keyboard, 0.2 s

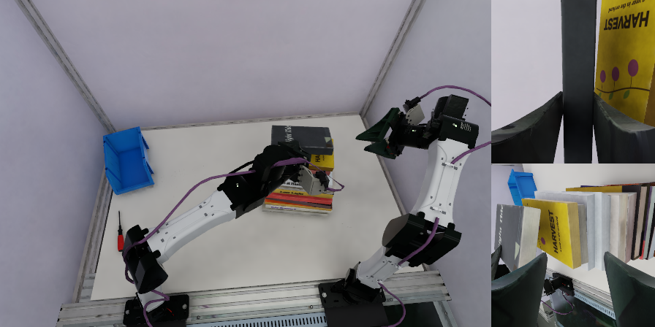R 332 635 482, -58 54 61, 62 78 -11, 56. L 127 623 454, 69 23 68, -2 95 -30, 25. Camera 976, -2 84 54, 100 2 0

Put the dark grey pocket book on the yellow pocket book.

L> d2 f2 s1 i1 x25
